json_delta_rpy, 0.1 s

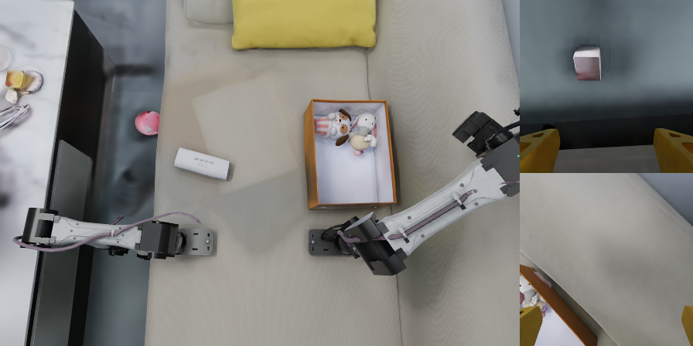R 176 -462 752, 40 -37 -84, -68 -73 0, 94. L 11 347 133, 0 -29 -96, 100 -6 2, 62. Camera -54 2 1478, 23 0 -97, 0 -100 0

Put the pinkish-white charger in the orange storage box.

{"left": {"position": {"x": -1.3, "y": -1.3, "z": -4.9}}}
